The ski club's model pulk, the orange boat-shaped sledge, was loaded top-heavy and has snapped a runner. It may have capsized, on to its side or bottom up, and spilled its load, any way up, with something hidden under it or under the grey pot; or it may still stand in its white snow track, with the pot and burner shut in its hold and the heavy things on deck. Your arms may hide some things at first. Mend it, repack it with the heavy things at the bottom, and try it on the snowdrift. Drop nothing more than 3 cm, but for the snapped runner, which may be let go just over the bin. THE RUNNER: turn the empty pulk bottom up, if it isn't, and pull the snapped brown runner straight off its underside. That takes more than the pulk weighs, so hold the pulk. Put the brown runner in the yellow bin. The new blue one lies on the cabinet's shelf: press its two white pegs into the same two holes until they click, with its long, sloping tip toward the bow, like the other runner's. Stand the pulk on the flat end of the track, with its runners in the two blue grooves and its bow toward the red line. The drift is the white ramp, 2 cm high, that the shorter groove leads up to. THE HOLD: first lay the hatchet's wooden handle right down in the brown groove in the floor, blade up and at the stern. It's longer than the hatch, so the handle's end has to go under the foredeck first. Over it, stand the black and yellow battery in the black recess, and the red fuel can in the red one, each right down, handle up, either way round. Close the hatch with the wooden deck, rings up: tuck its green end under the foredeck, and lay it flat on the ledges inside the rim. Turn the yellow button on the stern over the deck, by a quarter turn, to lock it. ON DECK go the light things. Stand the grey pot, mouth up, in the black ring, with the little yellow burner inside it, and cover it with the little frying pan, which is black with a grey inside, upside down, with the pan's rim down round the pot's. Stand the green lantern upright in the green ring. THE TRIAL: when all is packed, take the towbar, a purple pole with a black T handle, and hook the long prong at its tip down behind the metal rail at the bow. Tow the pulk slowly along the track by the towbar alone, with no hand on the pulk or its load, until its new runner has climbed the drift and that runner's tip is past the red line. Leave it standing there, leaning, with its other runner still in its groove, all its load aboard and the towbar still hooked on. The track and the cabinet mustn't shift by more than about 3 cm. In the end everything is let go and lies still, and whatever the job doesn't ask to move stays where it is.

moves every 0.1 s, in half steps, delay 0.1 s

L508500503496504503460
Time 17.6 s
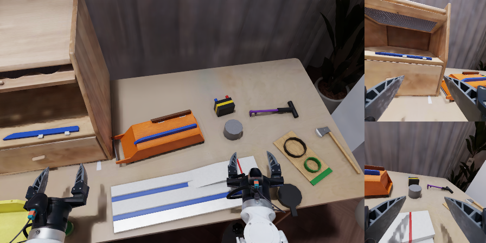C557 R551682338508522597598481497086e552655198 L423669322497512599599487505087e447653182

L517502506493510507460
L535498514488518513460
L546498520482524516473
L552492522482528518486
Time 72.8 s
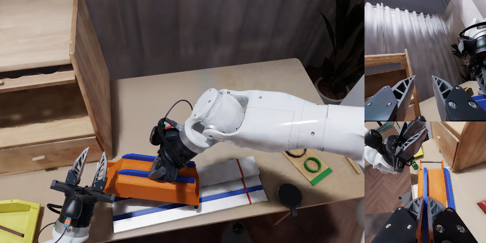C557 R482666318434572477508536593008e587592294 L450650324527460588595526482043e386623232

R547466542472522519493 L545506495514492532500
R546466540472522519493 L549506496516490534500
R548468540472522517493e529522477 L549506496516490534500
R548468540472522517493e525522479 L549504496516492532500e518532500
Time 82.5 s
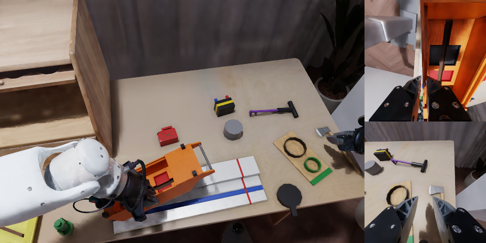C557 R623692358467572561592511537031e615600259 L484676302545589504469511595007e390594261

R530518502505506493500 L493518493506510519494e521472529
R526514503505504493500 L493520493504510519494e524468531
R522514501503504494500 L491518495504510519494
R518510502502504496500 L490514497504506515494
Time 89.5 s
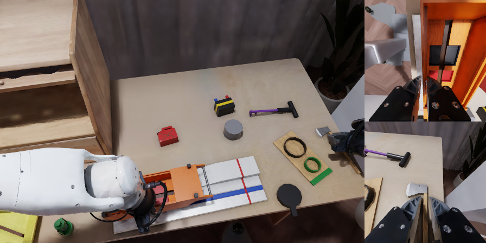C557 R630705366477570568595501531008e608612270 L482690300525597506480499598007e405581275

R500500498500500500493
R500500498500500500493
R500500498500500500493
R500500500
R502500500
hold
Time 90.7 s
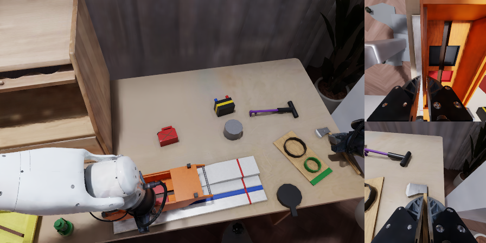C557 R628703366477571567595501532008e610609267 L481690301525597506480499598017e404581275

R459456493501496510493
R445462489499496510493 L498488496
R441460491501496512493 L497476496
R438464493501496512493 L492452499e490460481
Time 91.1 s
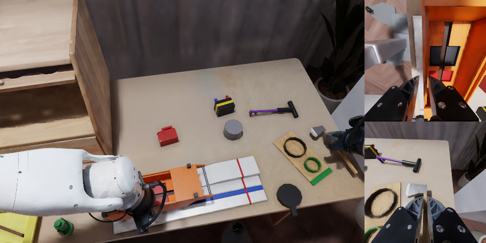C557 R618697363470570565593508534008e614603262 L481688300525597506480500598017e403579274

R443468491501496512493 L490432499e487448472
R456474495501498510493 L490442503
R457474493501498510493 L499454508501490494528
R443468491501496512493 L509452511499480490528
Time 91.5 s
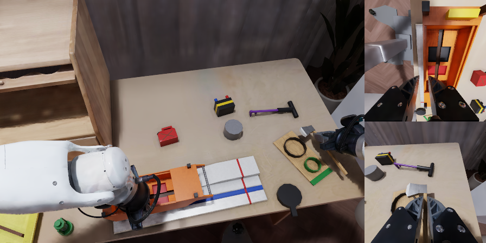C557 R607693360463568563592516537008e616600257 L479677300527596506477501597029e401572269

R460474495501498508493 L509466511501486492515
R460474495501498508493 L512476514501484488500e494490487
R447472490501496512493 L516478518498472484500e488498486
R456474497501498508493 L508484515499480490500
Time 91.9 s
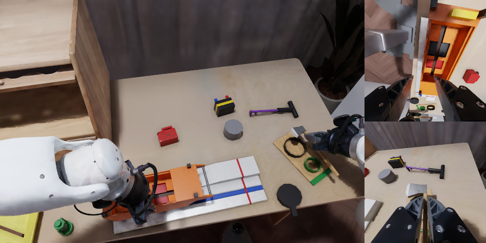C557 R596689357456566561589523539008e617598254 L482671303534594510461504592044e398572266

R458476495501498508493 L512484514499480488500
R445470491501496512493 L516480516498472484500
R459476493501498510493 L511486511499482488500
R460474495501498508493 L513486512499480488500
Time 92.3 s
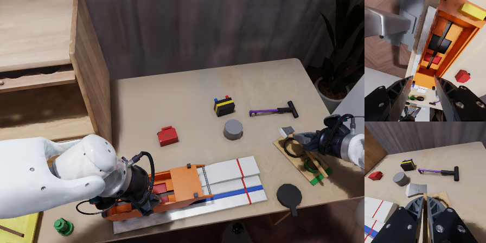C557 R587685355451564559587529541008e618597252 L483669306539591515448508585044e395574264

R447470491499496510493 L518480516498470484500
R458474497501498508493 L513484512497482488500
R458474495501498510493 L511484511497482488500
R447472490501496512493 L514480520498470484500
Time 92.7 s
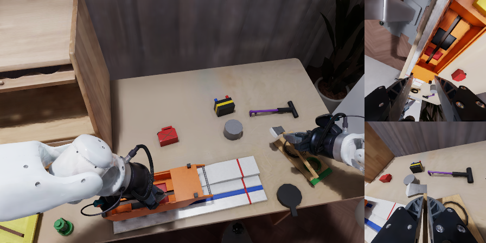C557 R578682353446562557584535542008e618597250 L486665309545587520435516575044e394575262

R458476495501496508493 L513486512499480488500
R458476495501498508493 L513486510499482488500
R447470491501498512493 L516480518498472484500
R457476493501496508493 L511484511499480490500
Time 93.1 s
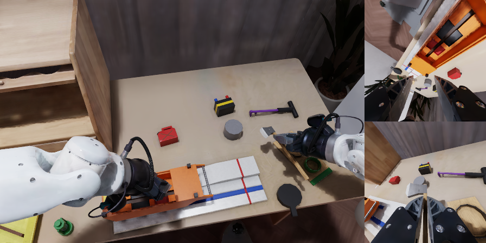C557 R566678350439558555579542544008e619596249 L489662313549582529424524560044e392577261

R461476493501498508493 L511484509499480490500
R447472490499498512493 L516480516498472484500
R457476493501496508493 L513486512497482488500
R458476495501496508493 L511486511497480488500
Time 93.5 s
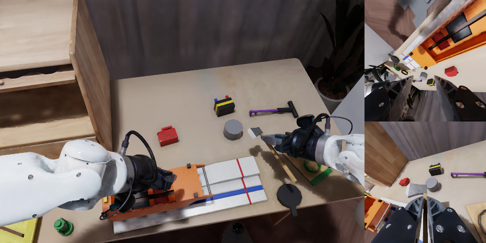C557 R558675347435555553576546545008e619596249 L491659315551579534418531549044e392579261

R445470491501496512493 L514480520498470484500
R456474495501498508493 L511486509499482490500e496518500
R454476494501496508493 L513484510499482488500e498520502
R441470491501496512493 L516478518498470484500
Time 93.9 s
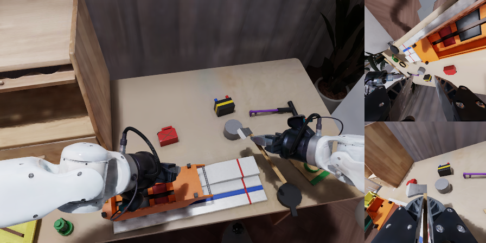C557 R549672345431552551572551546008e619596249 L493656319551575543414540533044e392581261

R452476494501496510493 L511486509499480490500
R454476494501496508493 L515486508499482488500
R443470491501496512493 L514480516498472484500
R452474494501496510493 L513486510497482490500
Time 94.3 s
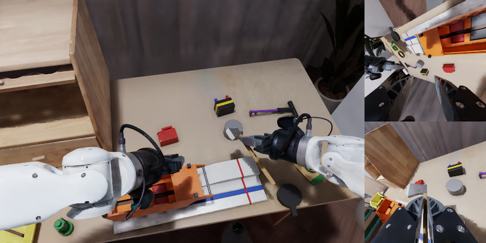C557 R538667342426547548567557547008e618596251 L495653323549570552414549515044e393583263

R454476494501496508493 L515486510497482488500
R443472491501496512493 L514480518498472484500
R453474492501496510493 L513486510499482490500
R455478492499498508493e497514506 L515486508499482490500
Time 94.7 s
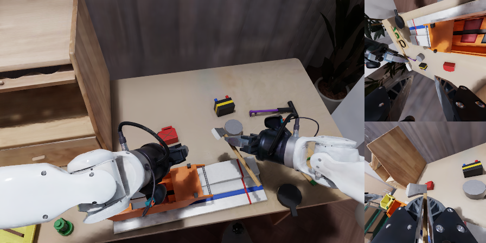C557 R529664340422542546562562549008e618597253 L497650325546567558417556502044e395585266

R449474492499498510493e497516508 L512482514498474486500
R453482486499496510493 L513484508499482488500e510520513
R465486492499496508493 L513486510499482490500e510520513
R466484494499498506493 L513486510497480488500
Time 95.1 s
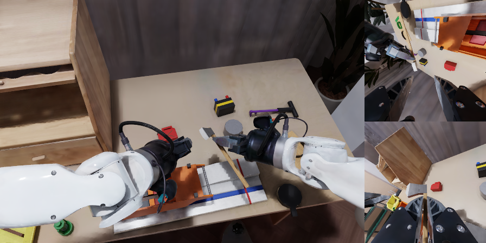C557 R520661338419538544557566549008e617599254 L499647328542564565423563488044e397587269

R468482494501498506493 L513486510499484490500
R474484497501498506493 L507490511499486492500
R480488498 L505492507499490494500
R482488498502498504493 L503494504500494496500
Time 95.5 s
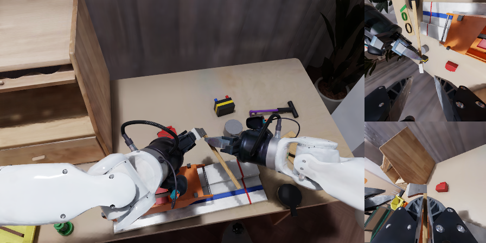C557 R515659337417536542555568549008e616600256 L501645330539562568429567479044e400589272

R484488500 L503494504500494496500
R486488500 L503494504500494496500
R486488500500500504493 L503496504498494498500
R486488500 L502496504498494498500
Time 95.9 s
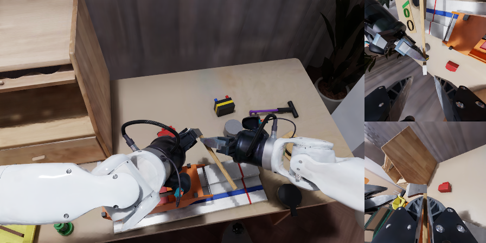C557 R513658336416535542553569549008e616601257 L501645330537562569431568476044e401589273

R492490501 L502496504
R496492502
R498492504
R500494504
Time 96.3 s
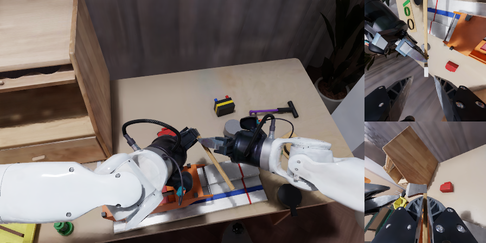C557 R512658336416535542553569549008e616601257 L501644331537562570432569475044e401589274

R500494504
R498494502
R498496502
hold
hold
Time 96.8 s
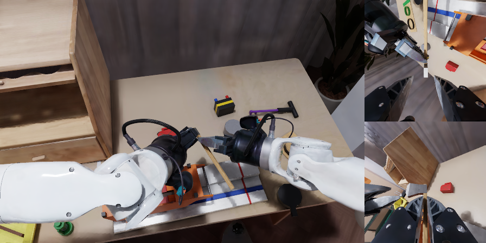C557 R511657336416534542552569549008e616601257 L501644331537561570432569475044e402589274

hold
L505510509500500500492
L510522519498500500492
L509528523498500500495
L508524521
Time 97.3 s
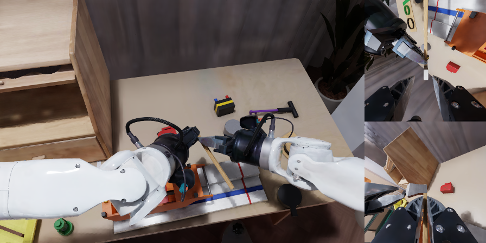C557 R511657336416534542552569549008e616601257 L503648334537562569432569475037e403591276

L508518515
L506514513
L505512511
L505512511
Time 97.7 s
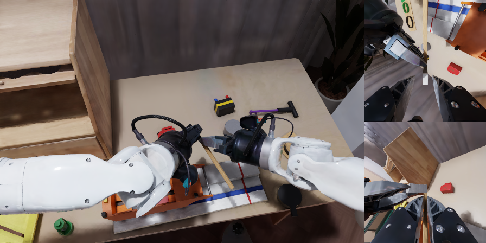C557 R511657336416534542552569550008e616601257 L505650337537562569432569475037e405593277

L503508506
L501508506
L503510506
L505510507
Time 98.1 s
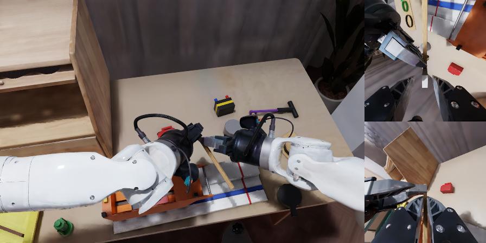C557 R511657336416534542553569549008e616601257 L505652338537562569432569475037e406593278

L502506504500500500463
L500502502500500500463
L500500500500500500479
L498500500500500500490
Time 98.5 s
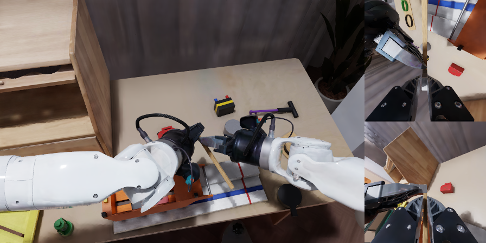C557 R511657336416534542553569549008e616601257 L506652339537562569432569475011e407594278

L498500500500500500490
L498500500500500500490
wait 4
R502500500500500500525
R502500500500500500525
R502500500500500500518
hold
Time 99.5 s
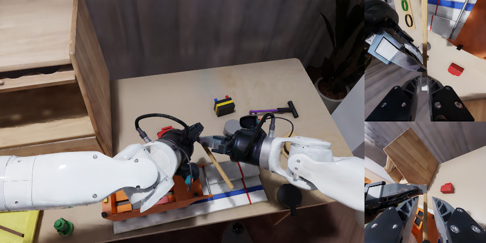C557 R511657336416534542552569550031e616601257 L506652339537562569432569475011e407594278

hold
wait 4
R519494490
R539486481
R544490487500502496500 L499494492492496503490
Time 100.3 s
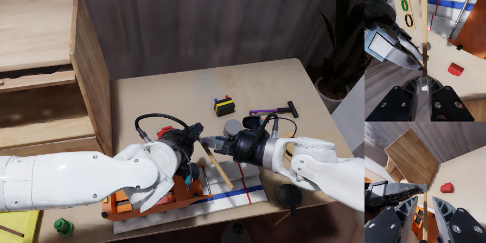C557 R515655334416534542552569550031e617599255 L506652339537562569432569475011e407593278

R538496499503502494500 L496486485483492506490
R533502508503502492540 L498466482479490508490
R533508514501504488540 L493460477473486509490
R526520531502508484540 L489460478473482509490
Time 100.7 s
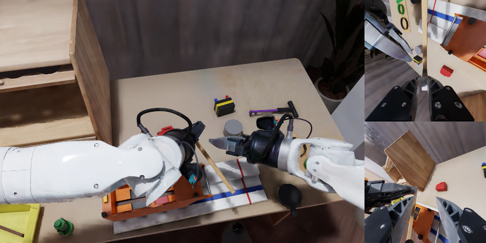C557 R524657336420540545559564549071e618597252 L503649332526578557431556454011e410588280

R520530547504508480521 L485464478472480511490
R512536552505506478509 L474478479476476511490
R512534554505508478500 L464486482480470512490
R512534552504508480500 L459496475480470514490
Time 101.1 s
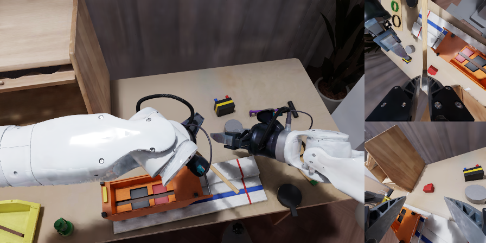C557 R528663346429549550570554546085e617599255 L498646327510588545437541434011e414582282

R512534552504506480500 L460496477480472514490
R512536552504506480500 L454502478482468514490
R510534552504508480500 L450508480486466514490e521450496
R510536552503508478500 L446512477488468517490e519446494
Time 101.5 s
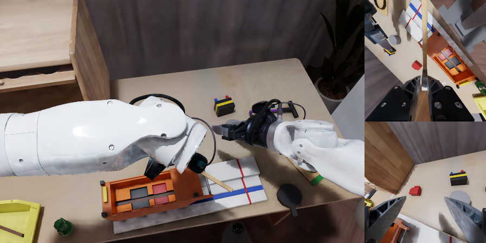C557 R531671357440557556580541543085e613603262 L489647320492594532451524416011e418575283

R510536552503508478500 L442512481490466517490
R510536552504508480500e476530535 L442516477488464517490
R510538550504506480500e474532533 L442516479488466517490
R510540548502508480500 L423516489494460519490e576376457
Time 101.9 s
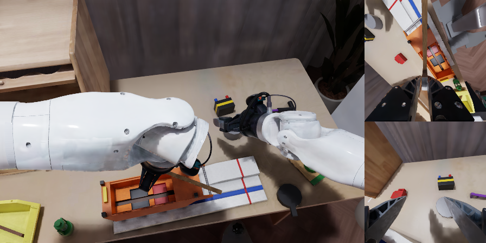C557 R536679369455565562589525539085e608607271 L478652313475595517471509405011e426560279

R510536548502508480500 L415522490498458520490e569410464
R502522531501504488500 L438514496500472516490e545450479
R505522529501504488500 L446514497498478514490
R510530537502506484500 L445524487497472512490
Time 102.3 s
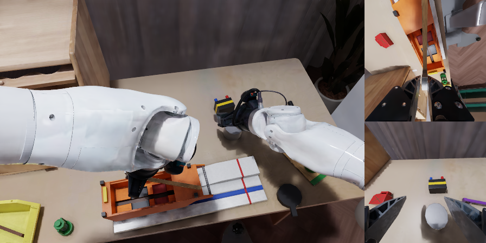C557 R538684376464568565592515535085e604611276 L467656311464593509489505401011e435548275

R502524531501504488500 L453520490497476510490e531484494
R501518522501502490500 L458514495497480510490
R504514519501502490500 L460514495499480508490
R500514516501502492500 L465518492497482508490e520496500
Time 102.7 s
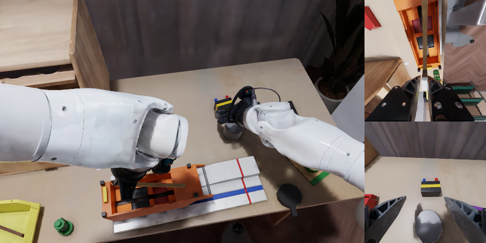C557 R540688382472569566594507532085e600613280 L458660308458591499506502400011e440547275

R498510514 L470514494497486506490e524494499
R499508510500500496500 L480506502502490504490
R501508508501502494500 L482504502502492504490
R499508508 L486506498500494504490e527492495
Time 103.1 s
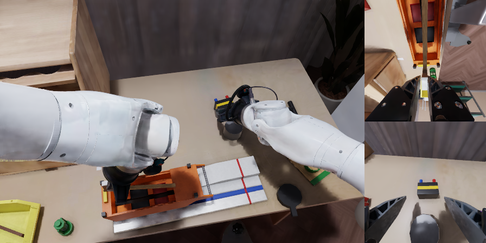C557 R540689384475570567595504531085e598614282 L453663307455589495513501401011e443547276

R497508508500500496500 L486506496498492504490e537488492
R499508508 L484500502502494504490
R497508508500500496500 L484502502502494502490
R499508510500502496500 L486504498500492502490e531492494
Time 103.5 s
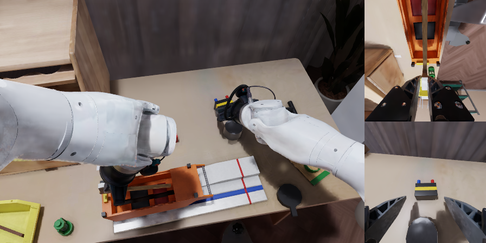C557 R541691386478570568595501530085e596614283 L451665305454588491518500402011e449546275

R497506506 L490504497498494502490e545490491
R496504502 L491496507
R496502500 L495496505
R496502500 L500498504
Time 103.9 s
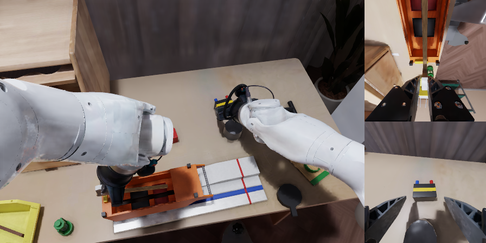C557 R541691387479570568596501529085e595615284 L450665305453588490520499402011e452545274

L500498504
R496502498 L500498504
hold
hold
hold
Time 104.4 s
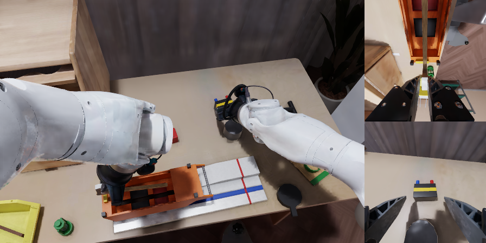C557 R541691387479570568595500530085e595615284 L449665305453588490520500402011e454546275

hold
L510514501500500504490
L518530504499500510490
L526540501e560530517
L528540503e555524509
L521536507502500498490
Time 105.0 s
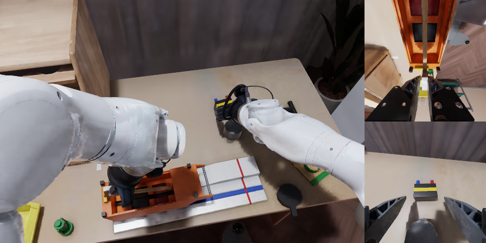C557 R541691387479570568595500530085e595615284 L454671306449586490520500402011e460550278

L524538505503500494490
L520536500501500490490
L514534498501500488490e499510508
L502532496502500486490e491506505
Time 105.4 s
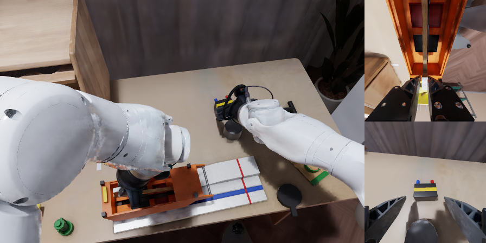C557 R541691387479570568595500530085e595615284 L458679308456590492520501402011e461554280

L495530495501502488490
L493530493500500486490
L495530491500498486490
L495520491499498492490
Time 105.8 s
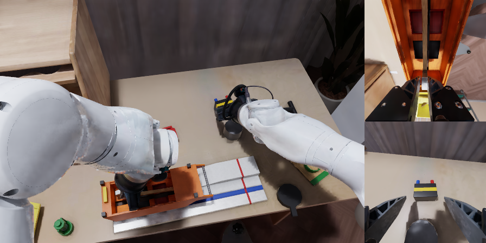C557 R541691387479570568595500530085e595615284 L457684308465593494520501402011e457555281

L497516492499500494490
L497518496501500492490
L495518493501500492490
L497514492
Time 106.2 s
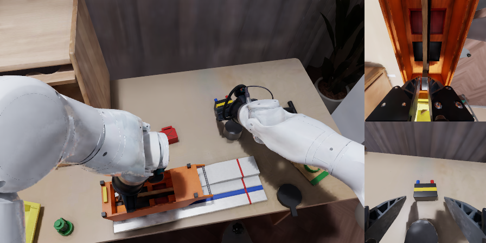C557 R541691387479570568595500530085e595615284 L457687308469595495520501402011e454556282

L497514492499500494490
L497516494499500490490
L493514493501498492490
L497508494
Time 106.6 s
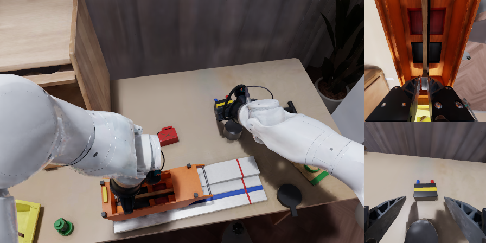C557 R541691387479570568595500530085e595615284 L456689308474597496520501402011e451556283

L499504492
L501504494
L501504494
L500502496
L500502496
L500502496
hold
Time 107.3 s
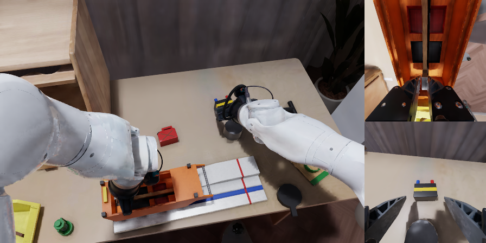C557 R541691387479570568595500530085e595615284 L456690307474597496520501402011e450556283

hold
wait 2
L496504498
L492508497
L492508497498500498490
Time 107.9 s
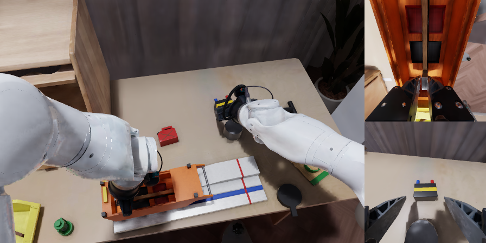C557 R541691387479570568595500530085e595615284 L456691307475597496520501402011e450557283

L494510499
L494512499
L496510502
L498510502
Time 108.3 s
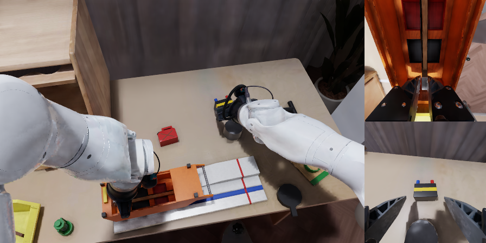C557 R541691387479570568595500530085e595615284 L455693306476597495520500402011e449559284

L500512504
L500512504
L500510504
L498510504
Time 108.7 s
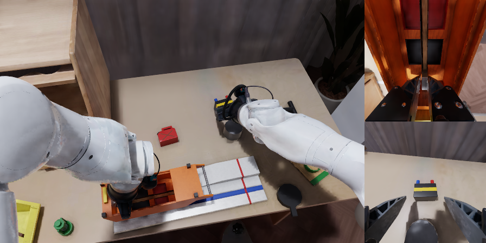C557 R541691387479570568595500530085e595615284 L455694306476597494521500402011e449560285

L500500500
hold
hold
hold
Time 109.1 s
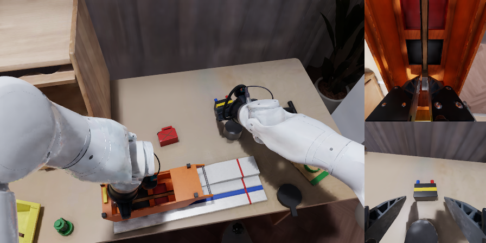C557 R541691387479570568595500530085e594615284 L455694306476597495520500402011e449560285

hold
R496512514502496498500 L500500500498500500514
R493526525502492498500 L500500500498498500511
R490542535 L500500502500498500507
R489546543
R488536531 L502486500
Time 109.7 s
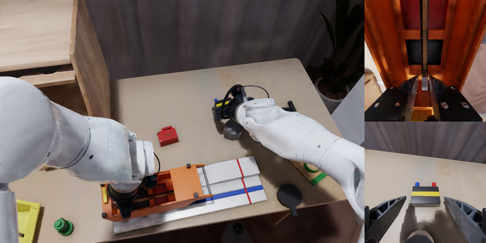C557 R538698394476570568594500533085e589618287 L455695306476597494521499402021e449559284

R494522519 L506472503
R499510510500500500460 L512454503
R502504502500498500460 L514450504
R502502500500498500460 L512454503
